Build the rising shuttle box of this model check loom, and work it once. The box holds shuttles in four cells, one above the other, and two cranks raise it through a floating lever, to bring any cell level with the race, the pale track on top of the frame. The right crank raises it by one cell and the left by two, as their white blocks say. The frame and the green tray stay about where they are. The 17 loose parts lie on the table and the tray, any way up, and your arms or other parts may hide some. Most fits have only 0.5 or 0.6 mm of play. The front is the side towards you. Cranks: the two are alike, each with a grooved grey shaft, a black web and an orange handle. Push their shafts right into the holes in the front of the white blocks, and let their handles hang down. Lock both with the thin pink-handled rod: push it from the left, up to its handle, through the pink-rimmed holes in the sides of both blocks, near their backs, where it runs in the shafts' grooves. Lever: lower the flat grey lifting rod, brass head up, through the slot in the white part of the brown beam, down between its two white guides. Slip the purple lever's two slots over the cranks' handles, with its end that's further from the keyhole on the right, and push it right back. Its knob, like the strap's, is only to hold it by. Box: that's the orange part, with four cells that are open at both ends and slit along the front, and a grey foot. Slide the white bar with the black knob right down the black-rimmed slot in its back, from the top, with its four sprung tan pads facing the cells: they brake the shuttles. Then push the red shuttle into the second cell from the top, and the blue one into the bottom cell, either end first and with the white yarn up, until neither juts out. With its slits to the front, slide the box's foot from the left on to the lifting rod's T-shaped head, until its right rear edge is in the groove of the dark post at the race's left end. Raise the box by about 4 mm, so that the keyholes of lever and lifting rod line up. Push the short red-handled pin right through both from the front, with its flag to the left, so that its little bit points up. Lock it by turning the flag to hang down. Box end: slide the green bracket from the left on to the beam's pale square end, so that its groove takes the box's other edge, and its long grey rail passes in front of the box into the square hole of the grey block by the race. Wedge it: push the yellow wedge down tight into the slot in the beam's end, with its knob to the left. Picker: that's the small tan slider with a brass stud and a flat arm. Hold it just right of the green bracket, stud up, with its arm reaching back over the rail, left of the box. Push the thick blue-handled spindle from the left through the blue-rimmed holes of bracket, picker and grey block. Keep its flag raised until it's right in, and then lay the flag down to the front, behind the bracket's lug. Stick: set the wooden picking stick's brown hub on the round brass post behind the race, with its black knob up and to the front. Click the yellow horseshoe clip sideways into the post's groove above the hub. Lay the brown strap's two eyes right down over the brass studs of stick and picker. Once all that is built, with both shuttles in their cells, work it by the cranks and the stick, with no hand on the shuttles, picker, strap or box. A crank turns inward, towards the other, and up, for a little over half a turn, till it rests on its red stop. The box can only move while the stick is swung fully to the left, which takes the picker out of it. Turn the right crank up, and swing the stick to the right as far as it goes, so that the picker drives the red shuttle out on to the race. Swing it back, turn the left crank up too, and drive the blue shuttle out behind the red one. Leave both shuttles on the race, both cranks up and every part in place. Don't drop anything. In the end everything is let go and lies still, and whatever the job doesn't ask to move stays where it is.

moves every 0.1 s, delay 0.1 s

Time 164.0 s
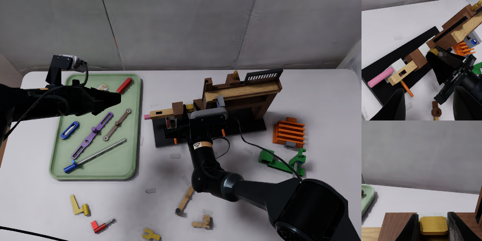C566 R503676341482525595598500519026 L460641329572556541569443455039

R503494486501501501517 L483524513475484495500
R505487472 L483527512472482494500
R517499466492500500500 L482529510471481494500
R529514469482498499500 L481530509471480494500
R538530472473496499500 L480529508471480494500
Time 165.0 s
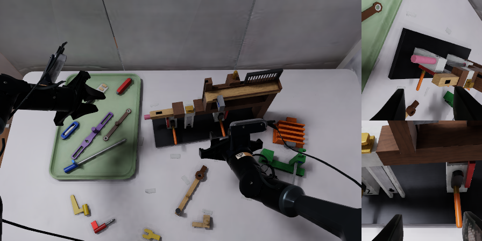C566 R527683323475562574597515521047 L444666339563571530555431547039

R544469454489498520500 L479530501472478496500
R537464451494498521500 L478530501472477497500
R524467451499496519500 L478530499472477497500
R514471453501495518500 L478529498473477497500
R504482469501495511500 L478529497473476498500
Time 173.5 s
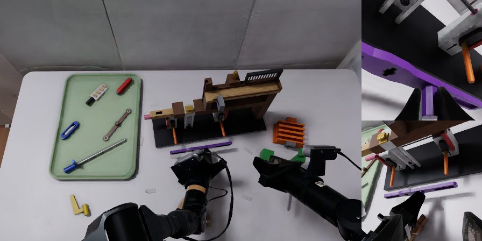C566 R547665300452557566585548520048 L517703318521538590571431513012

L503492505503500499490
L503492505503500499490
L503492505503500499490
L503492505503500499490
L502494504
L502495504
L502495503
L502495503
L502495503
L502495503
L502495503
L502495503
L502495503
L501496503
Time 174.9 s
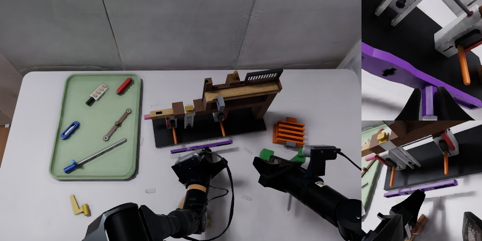C566 R547665300452557566585548520048 L517702319521537591571430512012

L501497502
L501498501
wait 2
L500499504
L499499506
L499499507499501500490
L499500507
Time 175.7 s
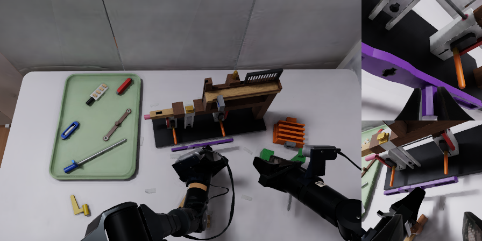C566 R547665300452557566585548520048 L517701320522535591570430511012

L500501504
L502501501
L502501499
L503501498
L503501498
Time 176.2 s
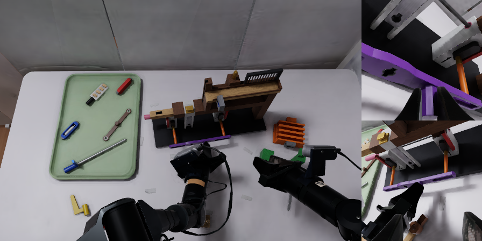C566 R547665300452557566585548520048 L516701322521535591571430511012

L503501498
L503501498
L503501498
L502500498
hold
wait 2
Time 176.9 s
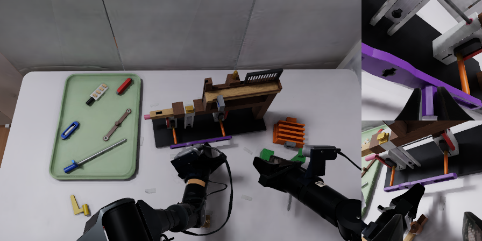C566 R547665300452557566585548520048 L517701322522537590571430511012

hold
hold
L501499501
L501500502
L501500502
L501499502
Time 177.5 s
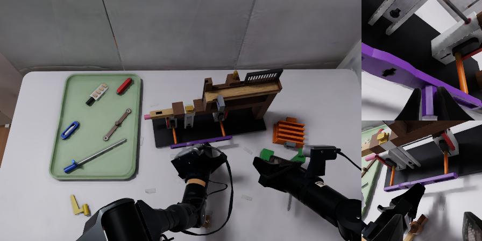C566 R547665300452557566585548520048 L517701322522537590571430511012

hold
hold
L499500502
hold
hold
L499500502
L498501502
L499501501
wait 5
L498501503
L497501506
L497502506
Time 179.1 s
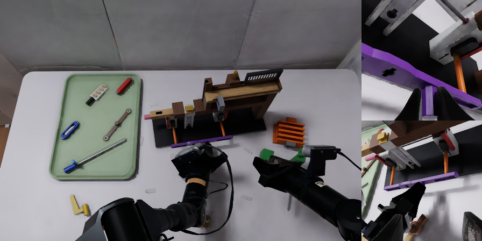C566 R547665300452557566585548520048 L517701323522537590571430511012

L498502506
L499501507
L500501505
L500501503
L500502501
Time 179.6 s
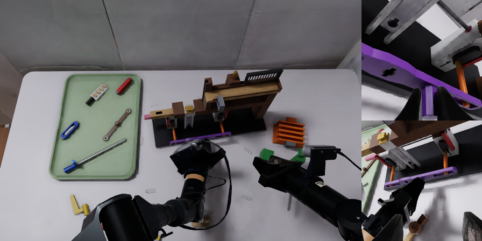C566 R547665300452557566585548520048 L516701325522537590570430511012

L500502500
L500502500
L500502500
L500502500
L500502500
L500502500
L500502500
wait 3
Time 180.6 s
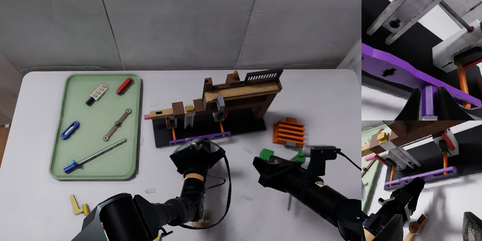C566 R547665300452557566585548520048 L516701325522537590570430511012

L500500502500501500508
L501499504
L500499507
L499499509
L498500511
L498500512
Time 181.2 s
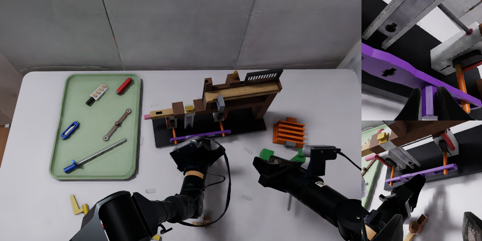C566 R547665300452557566585548520048 L516701327523537590570430510013

L499500513
L499499514
L499499514
L499500513
L499500509
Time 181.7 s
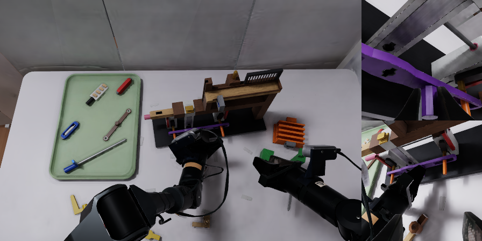C566 R547665300452557566585548520048 L515701333523537590570429511013

L499500507
L499500507
L500500508
L500499508
L500500505
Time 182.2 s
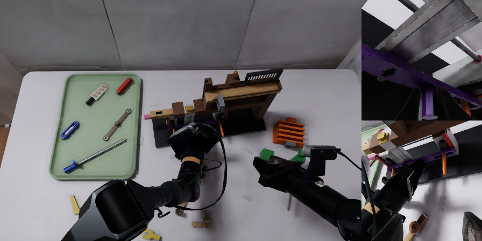C566 R547665300452557566585548520048 L514701337523537590570429511013

L500500502
L501500500
L502500499
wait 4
R505497500497504504500 L500500500500500500526
R511493500494509509500 L500500500500500500526
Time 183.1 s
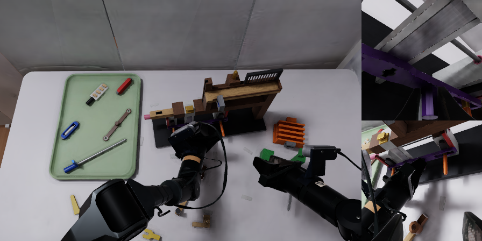C566 R547665300452557566585549520048 L515701337523537590570430511018

R512494503489512512500 L495492486500499500514
R510493506488513513500 L490484472501499499500
R507494511485513513500 L505471470498508500500
R505496515482513514500 L522461475495518500500
R505499519478515514500 L535452483494527502500
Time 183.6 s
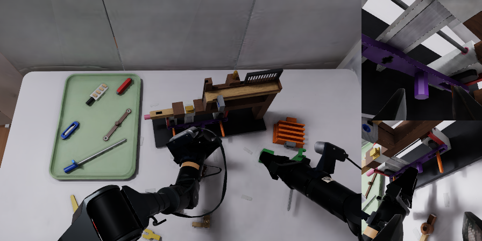C566 R551664303453562563576565493048 L516693330529538588570429507037

R505501521476516515500 L539450485495532505500
R507504522474517514540 L529448485498533510500
R508507523474518513540 L520445485501533512500
R510511523473519511525 L506444483504531516500
R511513523473520509506 L495446483506529519500
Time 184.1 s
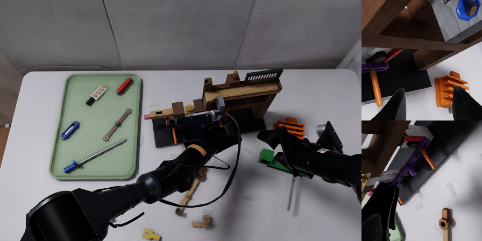C566 R552668312453575547557566452087 L529671325560546565574437476038

R514516522473521507500 L480450483508526523500
R516517521473522505500 L469453484508524525500
R519519520473523504500 L454457487509519528500
R521521519474524502500 L444460488510516530500
R523523517474525501500 L435465490510511530500
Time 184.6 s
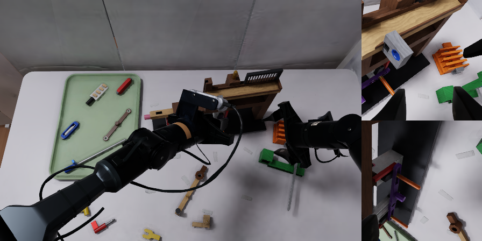C566 R558675320459586531535546419087 L519652321562559551577465447038

R525524516475525499500 L430468492509508530500
R528524516476526497500 L435473493507504526500
R530525516477527496500 L441478493505502523500
R533525519480527495500 L462487495503500514500
R536525523483526494500 L481495496501500507500
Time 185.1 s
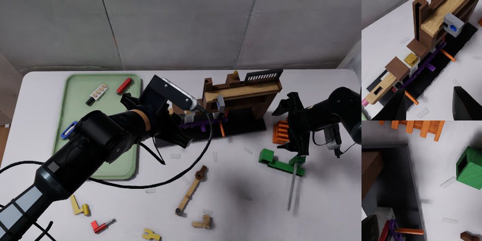C566 R567686327469594512504513401087 L494639318542573554578500438038

R531524524490520495500 L493499497
R526523523495514496500 L497500498
R515521515499508498500 L498499498
R508520510501504498500 L498499497
R504512507502503499500 L498499497
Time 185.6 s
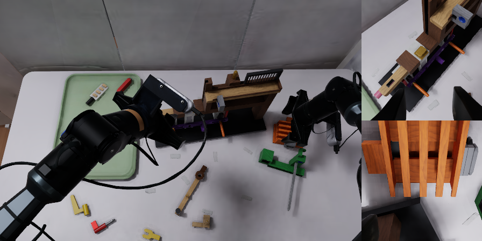C566 R576698334475597504484500401087 L491638318540574554578504437038

R504505505 L498499498
R503501503 L498499498
R502500501 L498499498
R502500501 L498499498
R502500501 L498499498
R502500501 L498499498
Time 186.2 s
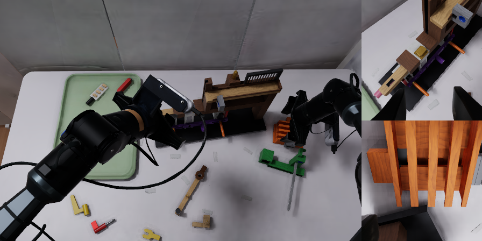C566 R577700336476597506483502402087 L491638318540574554578504437038

R502500501 L499499498
R502500501
R502499501
R502499501
R502499501
R502499501
R500509501
R499519502
R497526502499500500500
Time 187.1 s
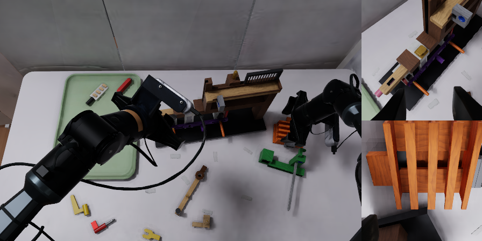C566 R577701336476597506482502402087 L491638317540574554578504437038

R495528501
R495523501
R495518501
R495512501
R495509500
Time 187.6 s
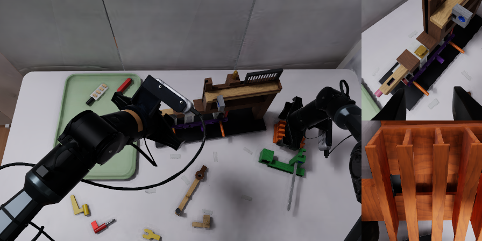C566 R577711336476597506480501402087 L491638317540574554578504437038

R495506500
R496503500
R496502500
R496501500
R496501499
R496501500
R496501500
R496501499
R496502499
R496501500
R496501499
R496501499
R496501500
R495503498499497501500
R493504496498496501500
R493503497498496501500
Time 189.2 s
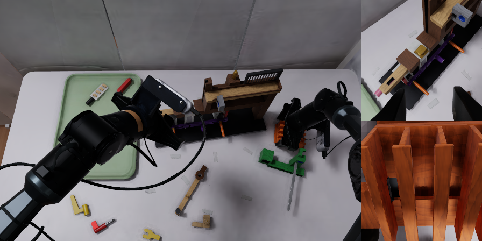C566 R577712336476597506480501402087 L491638317540574554578504437038

R494502497499497500500
R497499499
R499498500500499500500
R499498500
R498498500
R498498500
R498498500
R497498500
R497498500
R497498500
R498498500
R498498500
R498498500
R498498500
R498498500
R499498500
R499498500500499500460 L497490497500499499500
R499498500500499500460 L493481495501497499500
